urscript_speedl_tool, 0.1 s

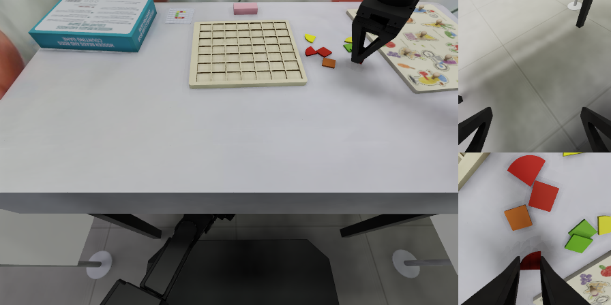R 243 240 349, 1 100 -1, 61 1 79, 22. L -20 651 227, 37 63 68, 83 12 -55, 99. Base. Camera 274, -1 87 49, 100 1 0

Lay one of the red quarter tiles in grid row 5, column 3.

speedl(in_tool([0.135, -0.085, -0.008, 0.15, 0.16, -0.41]), a=5) # right
rq_move(208) # right
speedl(in_tool([0.000, 0.000, 0.000, 0.00, 0.00, 0.00]), a=5) # left
rq_move(3) # left
set_base([0.000, 0.000, 0.00])
